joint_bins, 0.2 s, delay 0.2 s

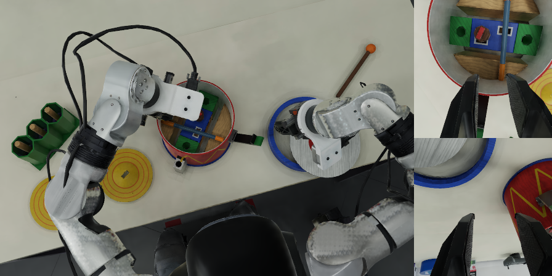R joints -67 -87 45 -11 -34 -70 42, 255 -167 137, 29 27 -92, -34 93 17, 36. L joints -92 43 -59 18 -9 16 -89, 321 39 162, -3 -29 -96, -86 49 -13, 24. Camera 86 30 932, 21 -5 -98, -24 -97 0

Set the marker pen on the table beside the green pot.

129 128 126 128 127 127 126 112 117 128 103 128 111 128 139 75
